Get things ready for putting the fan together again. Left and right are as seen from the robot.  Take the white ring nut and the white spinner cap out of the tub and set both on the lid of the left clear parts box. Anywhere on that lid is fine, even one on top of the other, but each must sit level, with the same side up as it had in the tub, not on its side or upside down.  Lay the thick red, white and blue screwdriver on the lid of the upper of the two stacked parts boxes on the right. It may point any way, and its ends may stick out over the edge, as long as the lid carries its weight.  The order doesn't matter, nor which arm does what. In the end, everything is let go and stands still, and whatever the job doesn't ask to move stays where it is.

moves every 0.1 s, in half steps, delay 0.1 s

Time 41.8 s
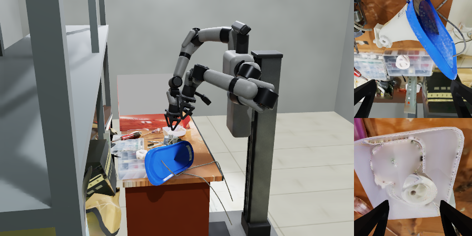C520 R490698749488599493534498406060e524576790 L503644656470595497515501401089e585609607

R496510502
R494510499
R492512499e497518508
R492512497e497520508
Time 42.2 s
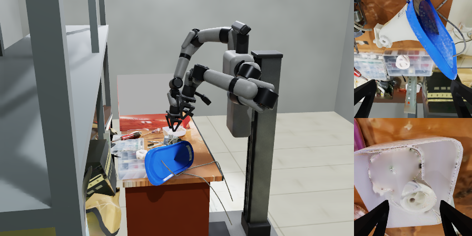C520 R490699748487599494534498406060e524578791 L503644656470595497515501401089e585609607

R496512500
R501514510
R499512506
R495510506
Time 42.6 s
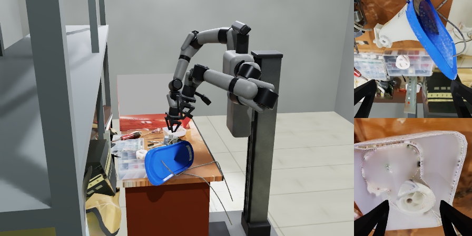C520 R490701747488599493534498406060e523580791 L503644656470595497515501401089e585609607

R494512503
R494512503
R494512501
R494512497
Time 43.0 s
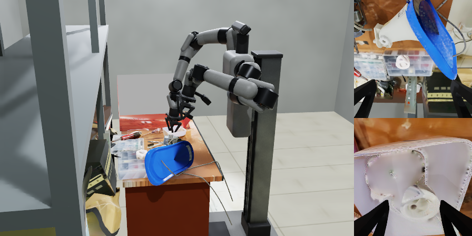C520 R491703749489599494533498406060e523582791 L503644656470595497515501401089e585609607

R492512497
R491512493
R491512489
R492510485
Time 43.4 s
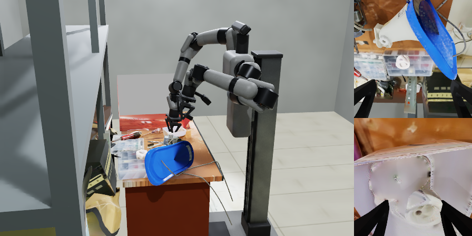C520 R490705750488599495532499405060e523582791 L503644656470595497515501401089e585609607

R494506485
R493502487
R493502489
R493502489
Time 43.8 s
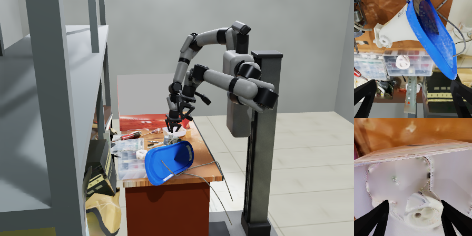C520 R490705749488599495533499406060e522583791 L503644656470595497515501401089e585609607

R495502491
R498502496
hold
hold
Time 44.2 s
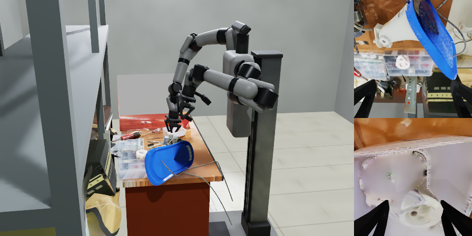C520 R490705748488599495533499406060e522584790 L503644656470595497515501401089e585609607

hold
R498500500502498500460
R498500500500498500460
R500498500500500500460
R502498500500500500472
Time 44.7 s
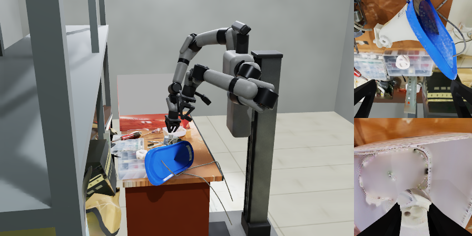C520 R489705748487599495534500406029e521584790 L503644656470595497515501401089e585609607

R502498500500500500472
R502500502500500500472
R504452502
R502404502
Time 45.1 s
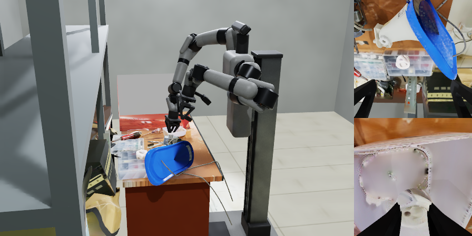C520 R490704747488599495535499406029e523580791 L503644656470595497515501401089e585609607

R485376494500518502490
R470378495502538504490
R465390468502542502490
R463402450500540500490
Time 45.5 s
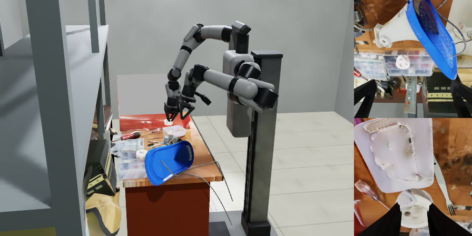C520 R486680742487599497517499401029e529570792 L503644656470595497515501401089e585609607

R473444471500524502490
R495484491502506502490
R505506507
R506504505
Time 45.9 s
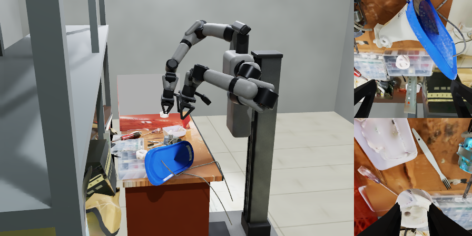C520 R483672738486599498507499400029e530566791 L503644656470595497515501401089e585609607

R504502502
R504502502
R504502502
hold
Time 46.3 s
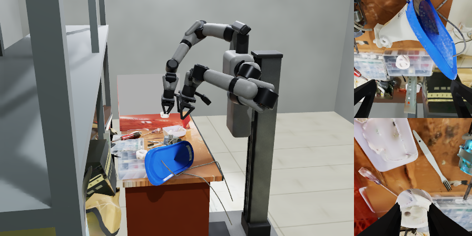C520 R483673738486599499507500400029e530566791 L503644656470595497515501401089e585609607

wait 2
R490502497e494504497
R461506486503500506490e478514485
R422510463506500515490e453528469
R387510431508498521490e433544448
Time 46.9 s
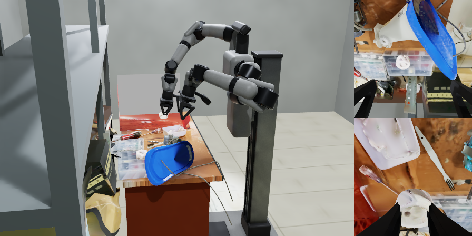C520 R473674735479598503505504400029e524571786 L503644656470595497515501401089e585609607

R375514399505500523490e421562431
R372520373501506522490e419578414
R384522350496512518490e424590403
R406524338490520513490e438598392
